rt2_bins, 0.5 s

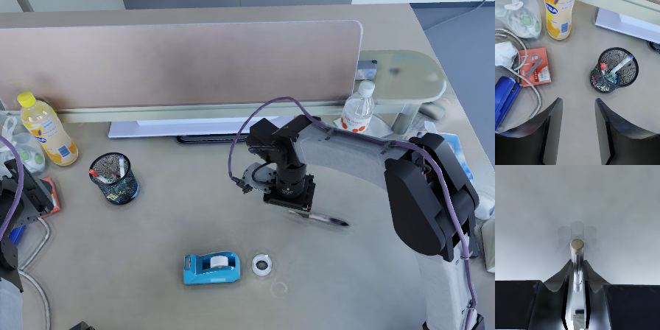R 294 -99 27, -2 -5 -100, 95 -32 0, 10. L 265 405 208, 90 15 -41, 23 -96 15, 36. Camera -78 43 762, 56 -2 -82, -4 -100 0

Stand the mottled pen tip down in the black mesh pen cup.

0 137 186 189 198 97 115 255 128 128 128 128 128 128 151
